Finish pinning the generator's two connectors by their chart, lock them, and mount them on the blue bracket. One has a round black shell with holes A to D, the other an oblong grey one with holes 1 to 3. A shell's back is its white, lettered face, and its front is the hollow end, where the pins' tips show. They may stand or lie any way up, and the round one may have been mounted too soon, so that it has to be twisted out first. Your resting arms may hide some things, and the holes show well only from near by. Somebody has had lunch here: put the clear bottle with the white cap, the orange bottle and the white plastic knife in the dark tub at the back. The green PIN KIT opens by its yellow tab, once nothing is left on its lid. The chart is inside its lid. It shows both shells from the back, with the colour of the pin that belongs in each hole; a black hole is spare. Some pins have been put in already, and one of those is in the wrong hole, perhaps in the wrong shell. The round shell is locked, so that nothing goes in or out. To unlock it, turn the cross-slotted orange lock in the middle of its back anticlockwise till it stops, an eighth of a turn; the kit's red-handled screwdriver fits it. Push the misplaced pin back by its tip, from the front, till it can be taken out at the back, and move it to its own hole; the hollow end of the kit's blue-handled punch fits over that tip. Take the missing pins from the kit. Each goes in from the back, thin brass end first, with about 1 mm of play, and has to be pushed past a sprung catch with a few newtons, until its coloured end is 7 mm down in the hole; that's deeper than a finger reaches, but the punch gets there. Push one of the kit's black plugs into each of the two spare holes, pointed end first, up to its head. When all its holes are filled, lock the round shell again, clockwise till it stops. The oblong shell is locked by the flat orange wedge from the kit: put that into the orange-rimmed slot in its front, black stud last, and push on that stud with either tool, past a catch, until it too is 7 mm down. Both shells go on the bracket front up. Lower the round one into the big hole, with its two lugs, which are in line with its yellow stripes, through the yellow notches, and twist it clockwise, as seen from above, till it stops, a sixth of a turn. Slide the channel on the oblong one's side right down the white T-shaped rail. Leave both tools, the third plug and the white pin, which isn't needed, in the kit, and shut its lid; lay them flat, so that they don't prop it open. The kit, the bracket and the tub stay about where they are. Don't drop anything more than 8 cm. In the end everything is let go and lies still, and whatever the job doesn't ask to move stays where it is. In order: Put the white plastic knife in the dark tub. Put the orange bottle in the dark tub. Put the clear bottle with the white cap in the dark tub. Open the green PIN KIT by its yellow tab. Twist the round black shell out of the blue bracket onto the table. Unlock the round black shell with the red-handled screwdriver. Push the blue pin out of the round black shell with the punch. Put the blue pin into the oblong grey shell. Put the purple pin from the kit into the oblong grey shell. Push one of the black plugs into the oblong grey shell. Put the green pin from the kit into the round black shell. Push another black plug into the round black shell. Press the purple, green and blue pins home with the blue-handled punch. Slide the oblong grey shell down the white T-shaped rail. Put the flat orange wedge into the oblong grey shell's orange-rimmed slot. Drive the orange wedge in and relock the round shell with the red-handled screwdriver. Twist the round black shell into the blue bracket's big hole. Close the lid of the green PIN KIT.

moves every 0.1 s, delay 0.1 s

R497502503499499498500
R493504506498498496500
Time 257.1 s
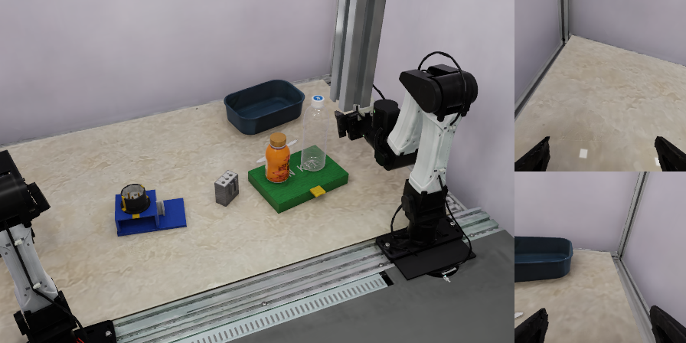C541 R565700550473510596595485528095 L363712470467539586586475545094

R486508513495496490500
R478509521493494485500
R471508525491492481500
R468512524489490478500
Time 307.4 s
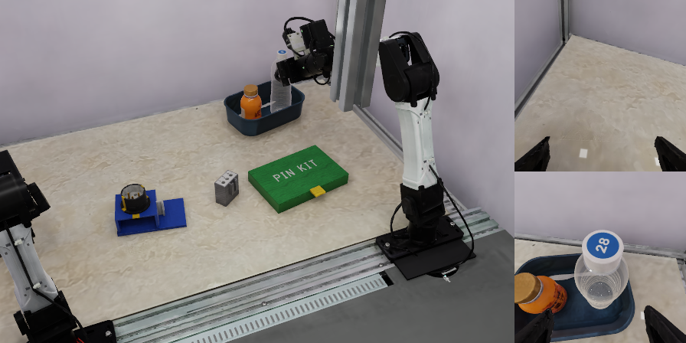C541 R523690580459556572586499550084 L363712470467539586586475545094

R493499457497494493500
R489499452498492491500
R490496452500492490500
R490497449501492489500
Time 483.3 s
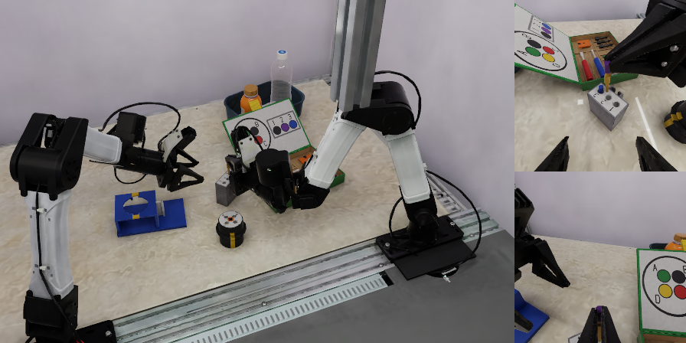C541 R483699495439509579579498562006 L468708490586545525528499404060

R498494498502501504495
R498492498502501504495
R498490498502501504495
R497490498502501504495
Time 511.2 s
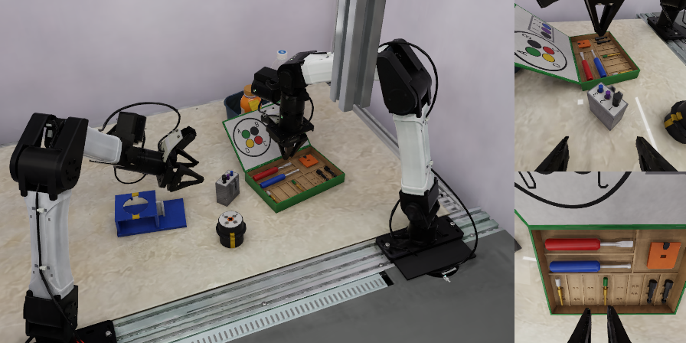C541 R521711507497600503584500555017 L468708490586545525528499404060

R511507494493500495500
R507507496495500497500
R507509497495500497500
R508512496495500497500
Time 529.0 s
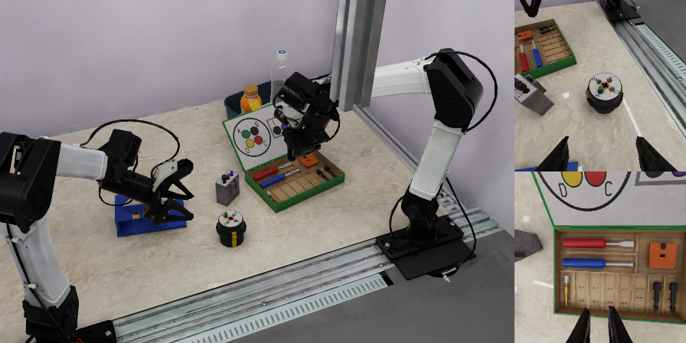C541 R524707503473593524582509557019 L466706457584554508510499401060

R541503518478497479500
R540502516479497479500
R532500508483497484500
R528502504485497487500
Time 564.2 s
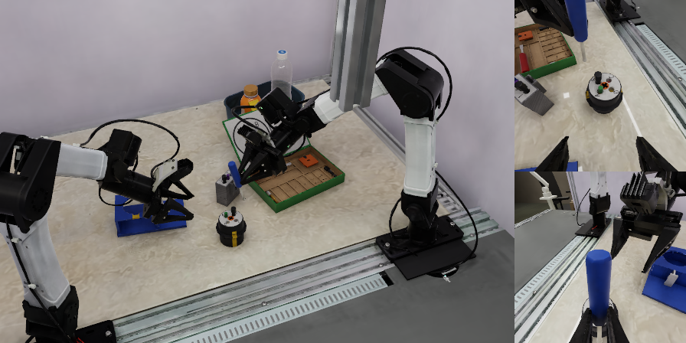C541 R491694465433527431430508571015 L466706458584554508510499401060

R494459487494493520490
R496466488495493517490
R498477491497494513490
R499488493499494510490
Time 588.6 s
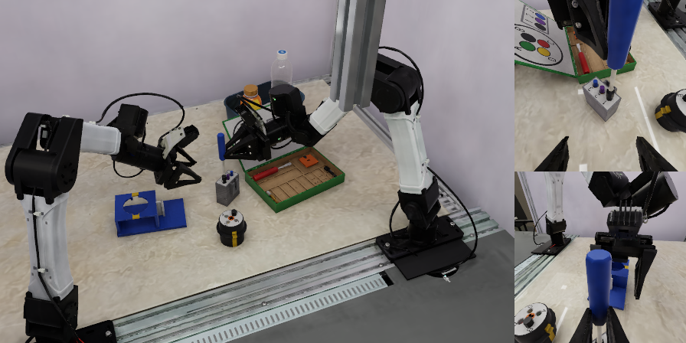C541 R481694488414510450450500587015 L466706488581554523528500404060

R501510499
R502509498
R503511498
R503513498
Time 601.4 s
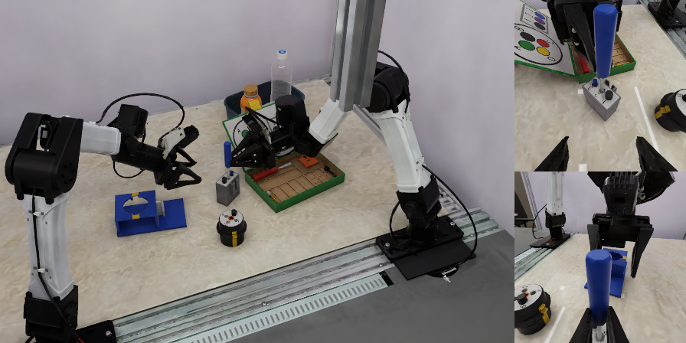C541 R484702492414507450449498586015 L466706488581554523528499404060

hold
R499495500502499501490
R498489501504499504490
R498484501505498506490
R498480500507498508490
R499474500508498509490
R499468499509498510490
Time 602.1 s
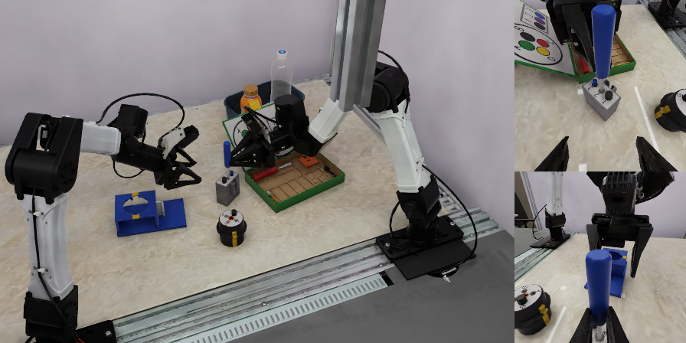C541 R484702492414508449449498586015 L466706488581554523528499404060

R500464500509498511490
R500460499510498512490
R500461499510499512490
R499461499510499512490
R499461499510499512490
R500461499510498512490
R500461499510498512490
R500461500510498512490
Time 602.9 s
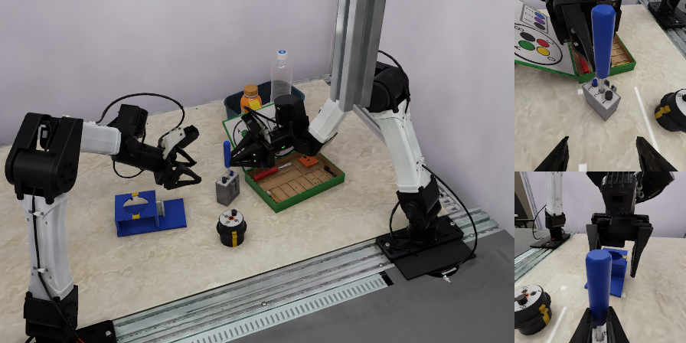C541 R484702492414508450449499586015 L466706488581554523528499404060

R500462499510498512490
R500467499509498511490
R499477499508498509490
R499488499505498506490
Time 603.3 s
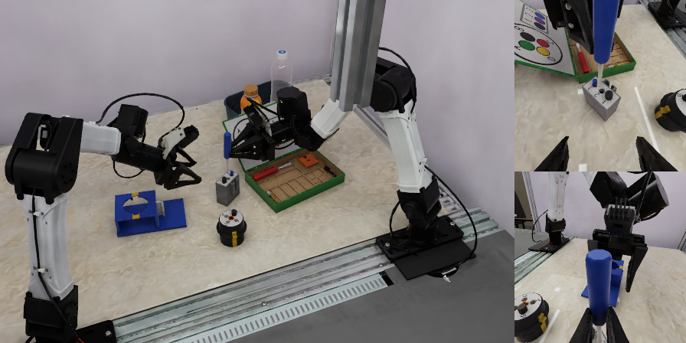C541 R484694492413505450450490586015 L466706488581554523528499404060

R500497499502499502490
R501502499
R500503500
R500503500
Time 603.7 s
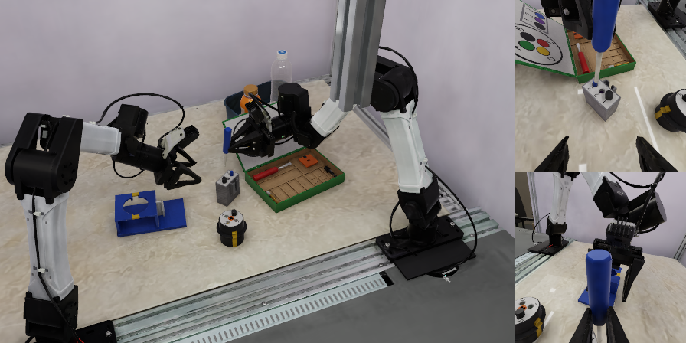C541 R484691492414503449449486585015 L466706488581554523528499404060

R500504500
R500503500
R500503500
R500503500
R500503500
R500503500
R502503503498500497490
R504503505496501495490
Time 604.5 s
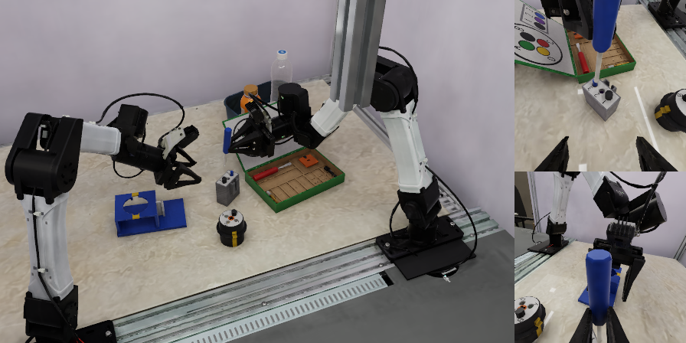C541 R484691492414503449449486585015 L466706488581554523528499404060

R505503507495501493490
R506501509494501492490
R507498510494501492490
R505494507496501495490
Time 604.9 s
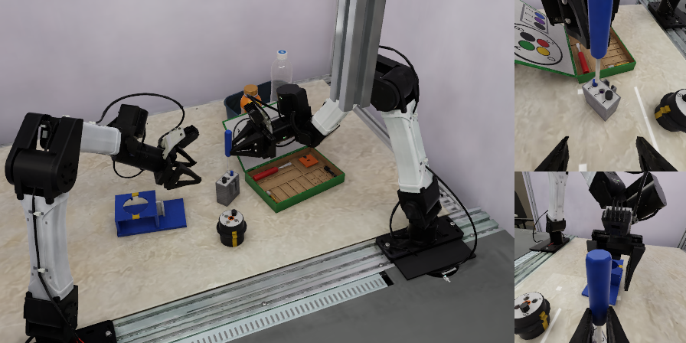C541 R485694494414507450450494586015 L466706488581554523528499404060

R503497503497500497490
R502501500
R501501500499499499490
R501502500
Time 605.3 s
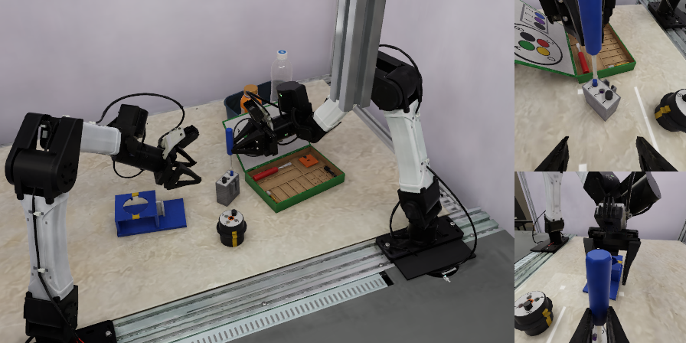C541 R486694495413509451451499587015 L466706488581554523528499404060

R501502500
R500501501
R500501501
hold
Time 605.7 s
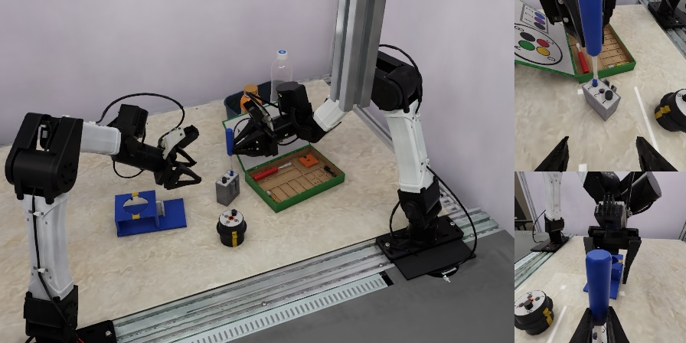C541 R486695495414509451450499587015 L466706488581554523528499404060

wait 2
R500501502
R500501502
R501502502
R501504501
R500505501
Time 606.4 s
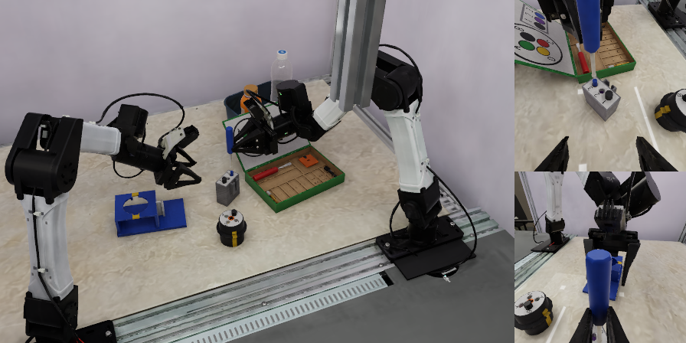C541 R486694495414509450450498586015 L466706488581554523528499404060

R500504500
R500503500
R500503500
R500504500
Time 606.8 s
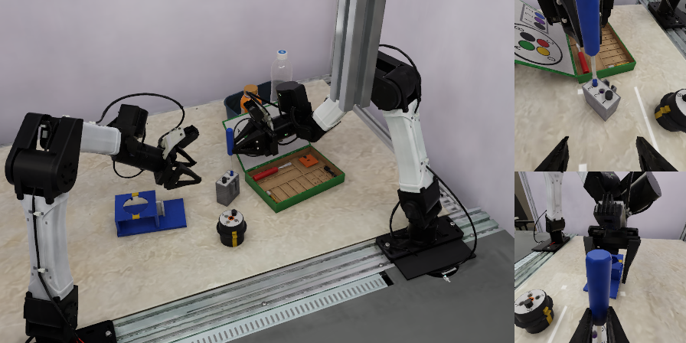C541 R486695495414509450450500586015 L466706488581554523528499404060

R500508500
R500511500
R501512499
R502511499
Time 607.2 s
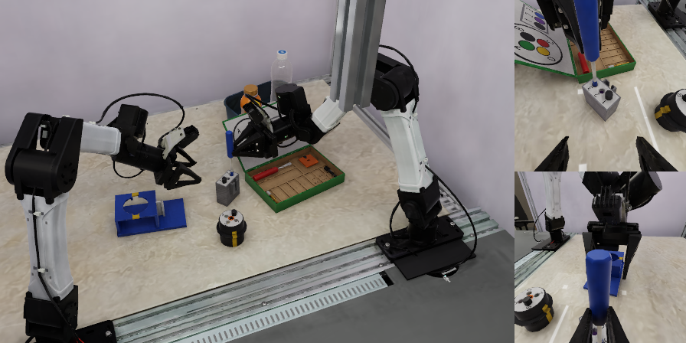C541 R486697495414509450449501586015 L466706488581554523528499404060

R502512499
R502514499
R503516499499502498490
R503516499498502497490
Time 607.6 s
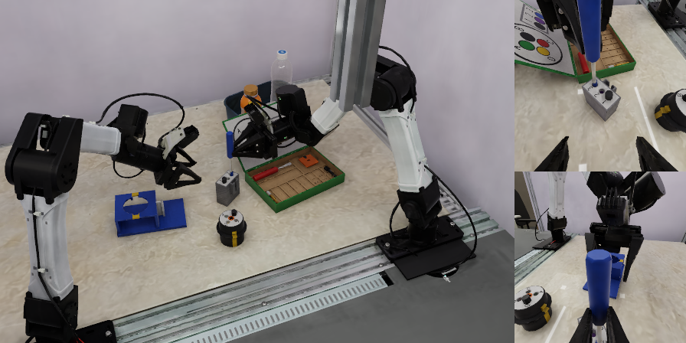C541 R486697495415507448448497585015 L466706488581554523528499404060

R503516500498503496490
R503516500497503496490
R503516500497503496490
R503515500497503496490
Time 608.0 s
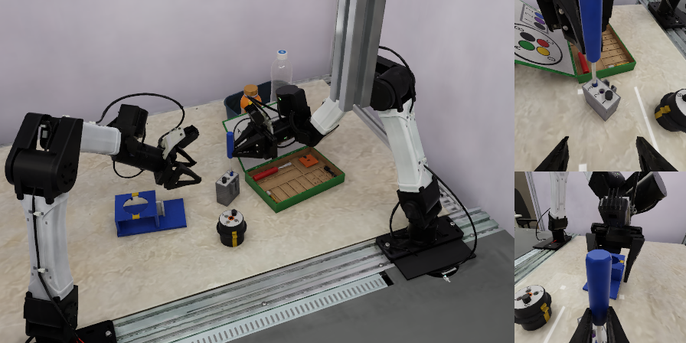C541 R486697495415507448447496585015 L466706488581554523528499404060

R503515500497503495490
R502516500497503495490
R501516500497502495490
R499511501498502497490
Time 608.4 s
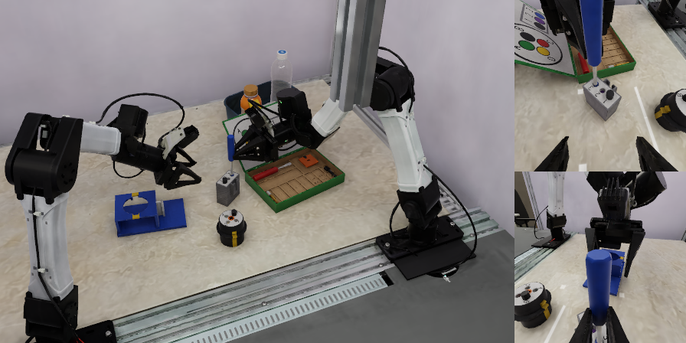C541 R486700495414508449449498586015 L466706488581554523528499404060

R499507501
R499502500
R499502500
hold
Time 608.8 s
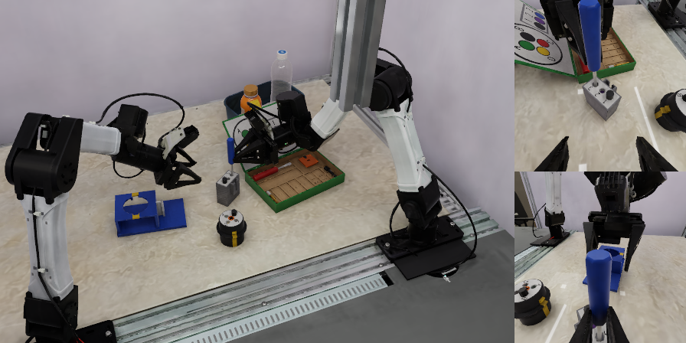C541 R486702495414509449449499586015 L466706488581554523528499404060

R500502500
R500502499
hold
hold
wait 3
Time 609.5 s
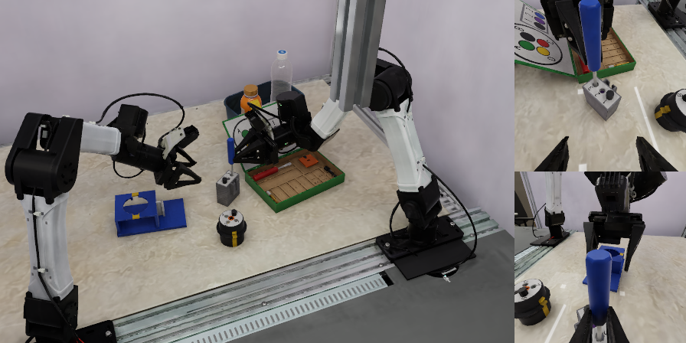C541 R486702495414509450449499586015 L466706488581554523528499404060

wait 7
R500496500501499502490
R499490500503498504490
R499485500505498506490
R498480500506497508490
R498474500507497509490
R499468500508498510490
R499464499509498511490
R499461499510498512490
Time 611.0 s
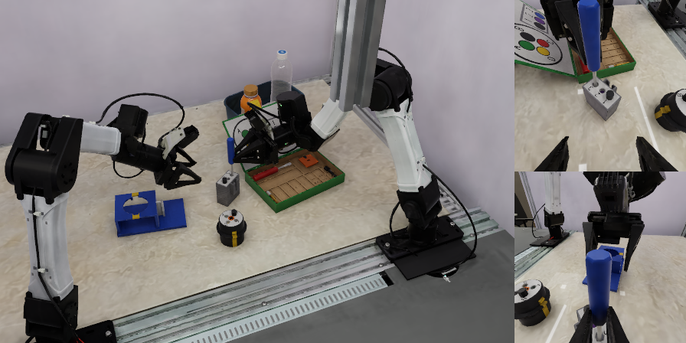C541 R486702495414509450450499586015 L466706488581554523528499404060

R499461499511498512490
R499461499511498512490
R499461499511497512490
R500462499510497512490
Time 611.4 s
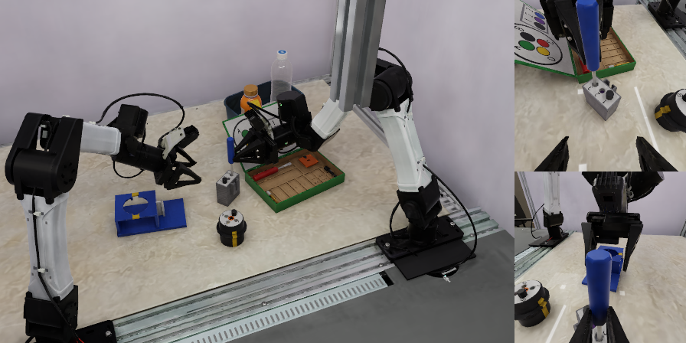C541 R486701496414509451450499587015 L466706488581554523528499404060

R500462499510497512490
R500462499510497512490
R499464498510497511490
R500471498508497509490
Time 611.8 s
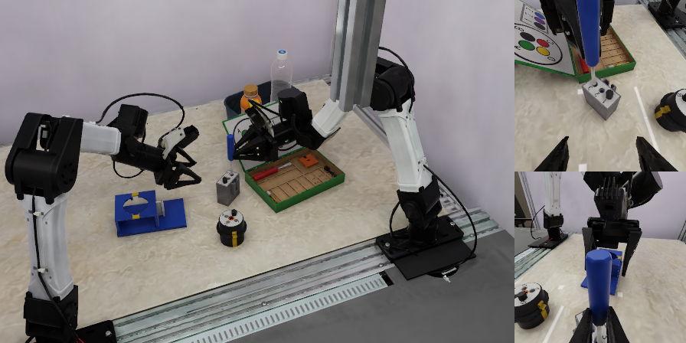C541 R486698496413507451450495587015 L466706488581554523528499404060

R499483499506497506490
R499493500503498503490
hold
R499503501
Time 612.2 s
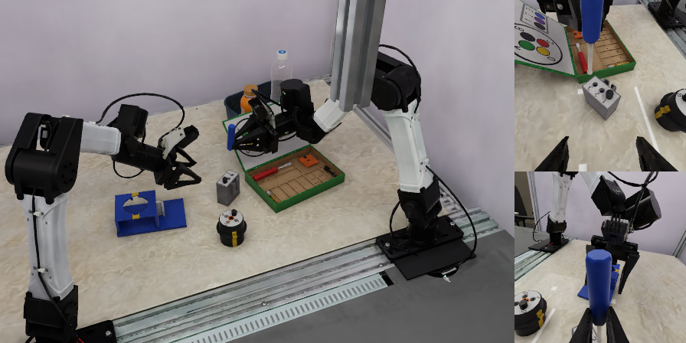C541 R486691495414504449449486585015 L466706488581554523528499404060

R499504501
R499504501
R499505501
R499505501
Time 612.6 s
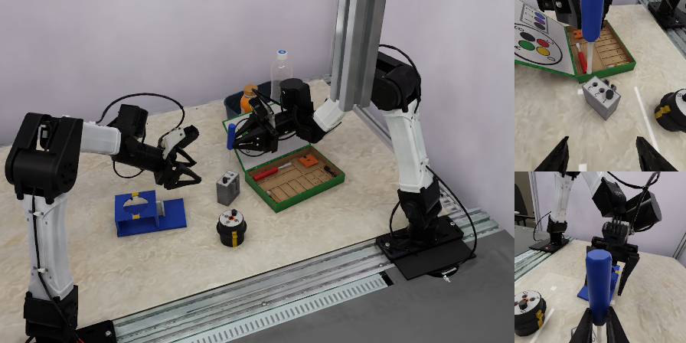C541 R486691495414504449449485584015 L466706488581554523528499404060

R499505501
R499505501
R500505501
R500505501
R500505501
R501505501500501497490
R503505502502501495490
R505505502504501493490
R506501503506501492490
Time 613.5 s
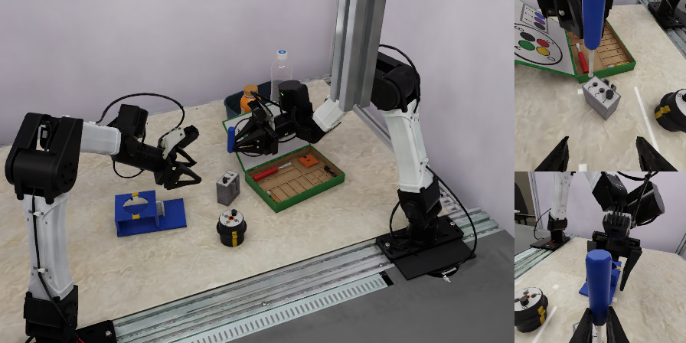C541 R486694495415507448448488584015 L466706488581554523528499404060

R509496503508501492490
R511493504509501491490
R513495503510501490490
R515500502510501487490
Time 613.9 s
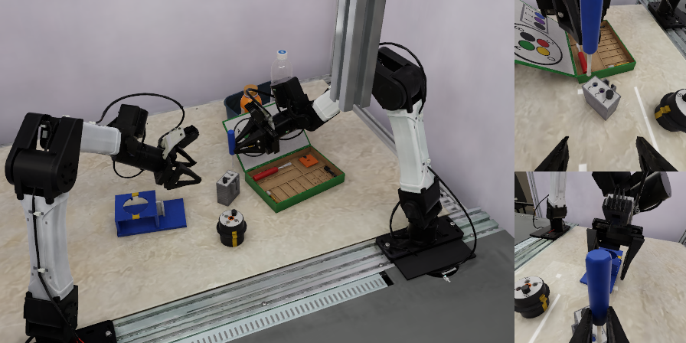C541 R487695496416517449447488584015 L466706488581554523528499404060

R517503501510502485490
R520505501511502481490
R522504502512502479490
R524504502514502477490
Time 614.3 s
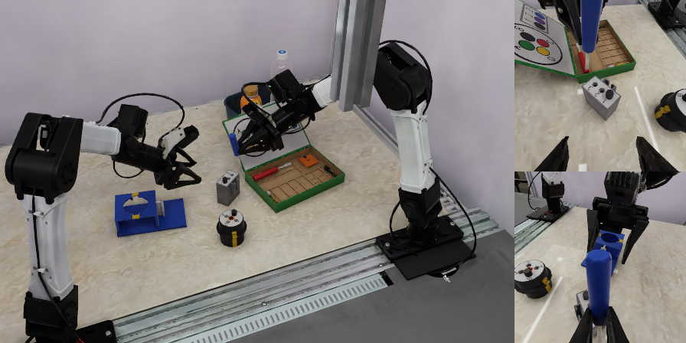C541 R490698498419534452446489583015 L466706488581554523528499404060

R526505501514501476490
R528507501514501474490
R528507501515501474490
R528506502515502473490
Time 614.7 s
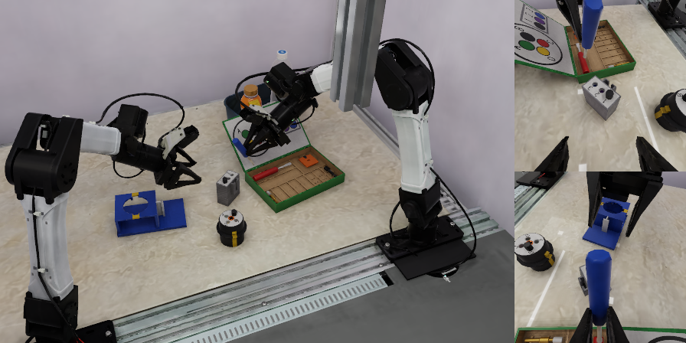C541 R495702501429558460445491583015 L466706488581554523528499404060

R528507500515501473490
R527505499515501473490
R526505500515501474490
R527506501515501473490
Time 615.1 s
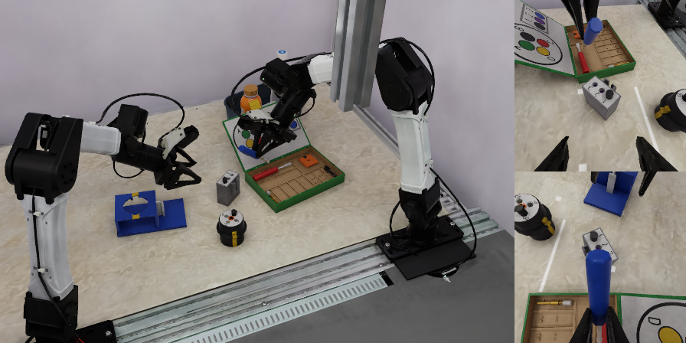C541 R501706502446579470445494583015 L466706488581554523528499404060

R527507502515502473490
R527508503515502472490
R527511504514502472490
R528514505513503471490
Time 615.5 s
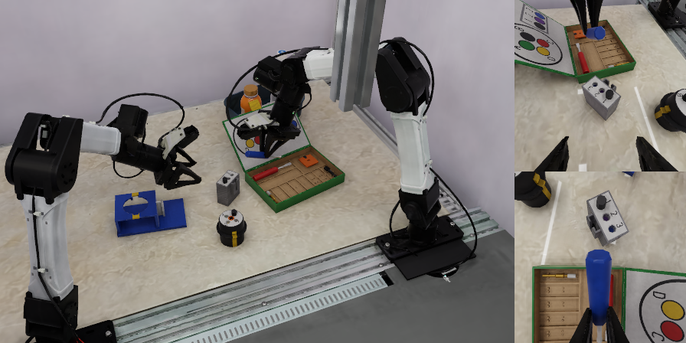C541 R507707504466592483443494582015 L466706488581554523528499404060

R529516505513504470490
R529516505513505471490
R527514505513505473490
R522509503510504480490
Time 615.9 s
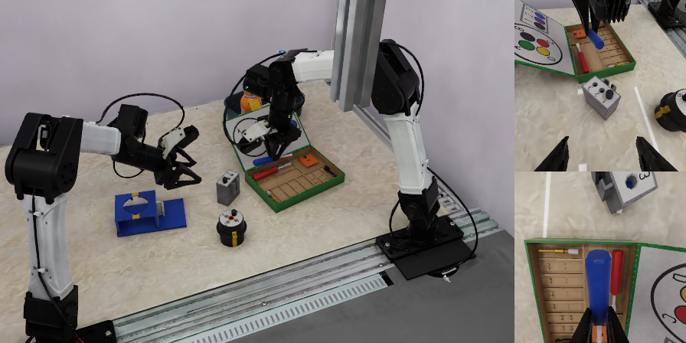C541 R513711506490599496443498582015 L466706488581554523528499404060

R516509503507504486490
R512508501505503490490
R509509500504502493490
R507511498503502494490
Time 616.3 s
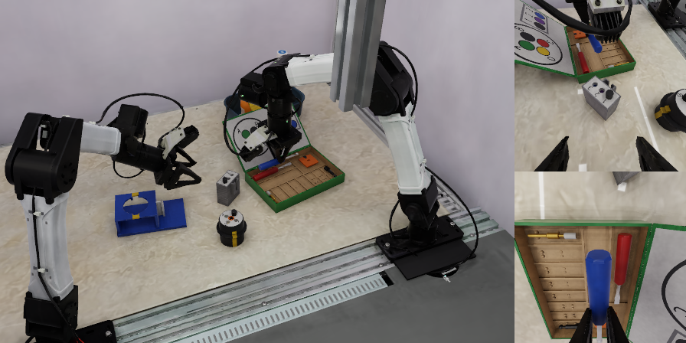C541 R516714508502600503444499583015 L466706488581554523528499404060

R506511497502502495490
R507513496501502495490
R507516495500501495490
R506516494500501496490
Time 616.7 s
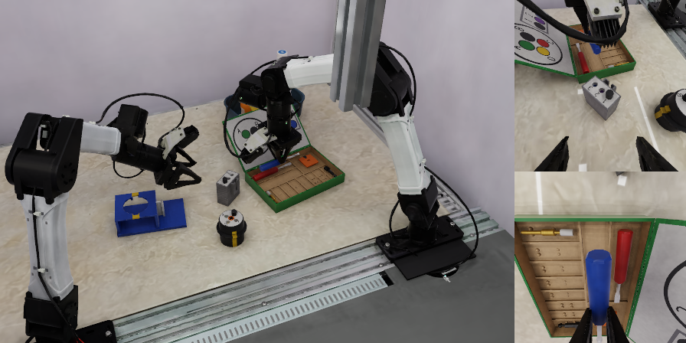C541 R517715508504600505445499583015 L466706488581554523528499404060

R505513495500501497490
R504509495
R504507495
R505507495
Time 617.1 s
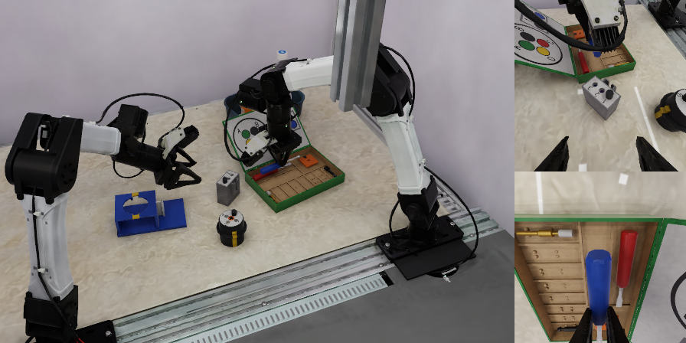C541 R517717508505600505445499583015 L466706488581554523528499404060

R505507495500501497490
R505505495
R502502497
R501501499
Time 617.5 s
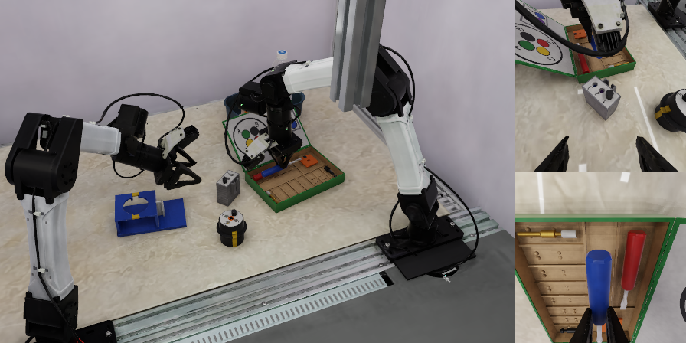C541 R518718507507600504445500583015 L466706488581554523528499404060

hold
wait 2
R501504500 L500497499498499499500
R501508500 L499494499496497498500
R500515500 L497487497491494495500
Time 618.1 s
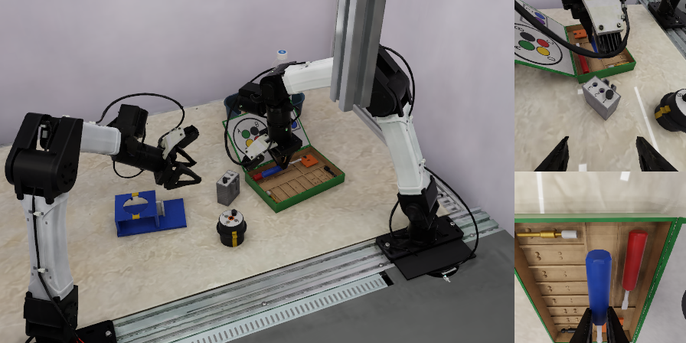C541 R518719507507600505445500584015 L466706488581554523528499404060

R499521501 L496480495486492492500
R497521502 L494472493482489489500
R497519502 L493465492480488488500
R495513503 L494459490479488487500
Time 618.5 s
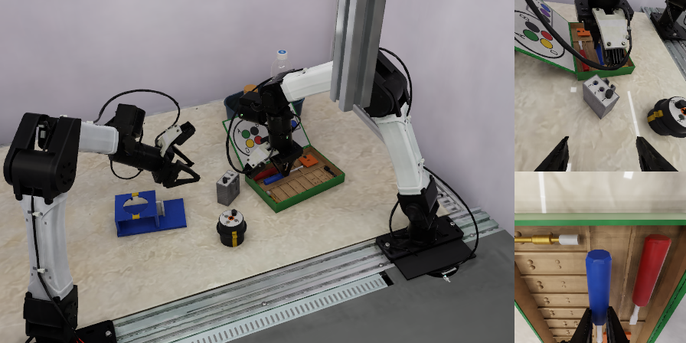C541 R520725506509600504445502584015 L465704487582553523535485408060

R495508503 L494459489478488486500
R496504503 L494461488477488486500
R497502502 L494461488477488486500
R498501501 L494462487476489486496
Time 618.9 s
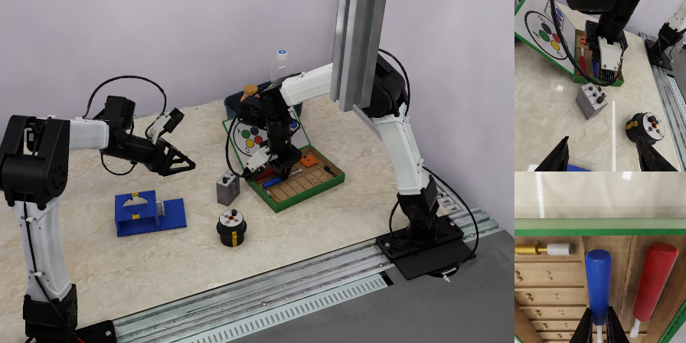C541 R519727506508600504445501584015 L463695485585548523543463418060

L495462487476489486500
L495463486475490486500
L494463486475490486500
R499500501500499500514 L494462485476490486500
